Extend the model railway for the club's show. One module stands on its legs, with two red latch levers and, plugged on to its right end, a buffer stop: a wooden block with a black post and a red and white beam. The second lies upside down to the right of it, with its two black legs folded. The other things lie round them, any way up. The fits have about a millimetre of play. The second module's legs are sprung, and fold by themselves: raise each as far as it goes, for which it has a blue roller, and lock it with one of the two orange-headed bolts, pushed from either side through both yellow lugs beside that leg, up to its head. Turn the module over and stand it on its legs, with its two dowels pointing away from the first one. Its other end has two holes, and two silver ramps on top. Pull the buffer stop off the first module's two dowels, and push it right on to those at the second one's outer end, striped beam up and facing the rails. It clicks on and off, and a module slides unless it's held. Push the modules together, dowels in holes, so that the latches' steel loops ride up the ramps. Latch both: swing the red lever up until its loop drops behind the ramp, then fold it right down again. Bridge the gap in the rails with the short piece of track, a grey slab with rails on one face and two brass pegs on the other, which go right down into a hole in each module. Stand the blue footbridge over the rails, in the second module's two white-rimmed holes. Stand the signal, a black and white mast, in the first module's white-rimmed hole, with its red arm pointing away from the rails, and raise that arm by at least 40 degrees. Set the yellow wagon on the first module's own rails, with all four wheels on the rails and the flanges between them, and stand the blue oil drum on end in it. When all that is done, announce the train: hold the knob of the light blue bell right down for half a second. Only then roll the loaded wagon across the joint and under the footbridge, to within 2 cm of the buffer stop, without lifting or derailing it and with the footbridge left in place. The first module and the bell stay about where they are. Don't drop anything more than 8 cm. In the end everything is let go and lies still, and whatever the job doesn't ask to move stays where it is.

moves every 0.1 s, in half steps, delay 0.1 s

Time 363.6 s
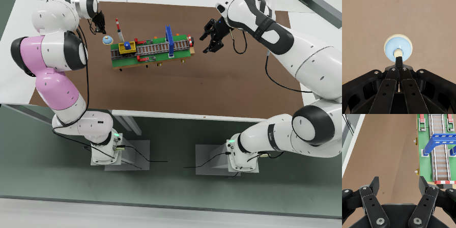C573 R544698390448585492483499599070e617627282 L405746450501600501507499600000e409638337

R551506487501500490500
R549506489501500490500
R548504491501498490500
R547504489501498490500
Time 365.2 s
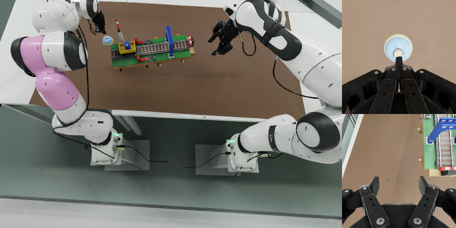C573 R554698388452588493482498598070e620627277 L405746450501600501507499600000e409638337

hold
hold
hold
hold
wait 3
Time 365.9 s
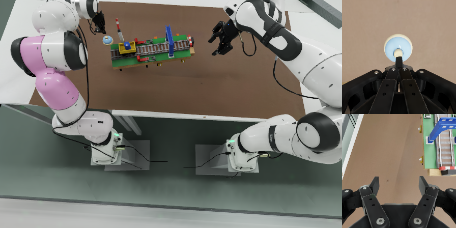C573 R554698388452588493483499599070e620627277 L405746450501600501507499600000e409638337

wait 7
L500512500
L500524498
L500536498
L500544500
L500542504
L500540508
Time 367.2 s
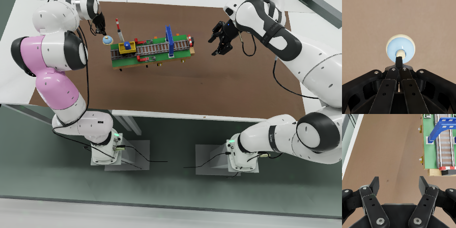C573 R554698387453588493483499599070e620627277 L405748449501600500507500600000e409638337

L501538510
L501538510
L501532510
L500532508
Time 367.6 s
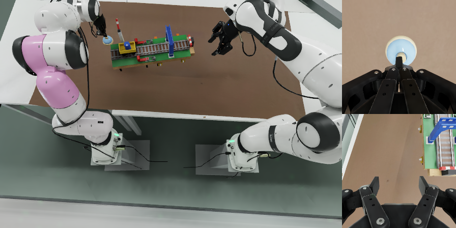C573 R554698387453588493483499599070e620627277 L404751449501600499507501600000e409639339

L502532508
L502530508
L503528510
L503524510
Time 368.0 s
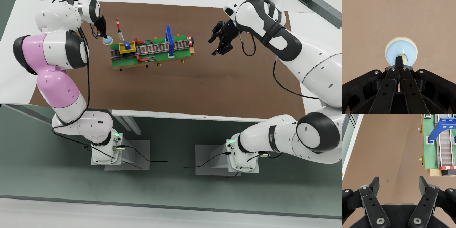C573 R554698387453588493483499599070e620627277 L404753449500600499507501600000e409639339

L503522510
L503522510
L503522510
L502522506
L502520504
